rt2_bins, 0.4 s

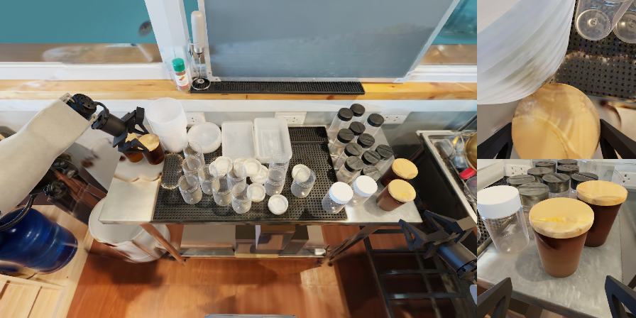R 401 -439 73, 91 30 -30, 31 -95 0, 82. L 654 380 99, 11 -57 -82, -98 -18 -1, 72. Base. Head 0 55. Camera 158 60 721, 57 1 -82, 1 -100 0

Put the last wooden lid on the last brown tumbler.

0 128 128 128 128 128 128 17 128 130 127 129 128 128 7 128 128 128 128 128
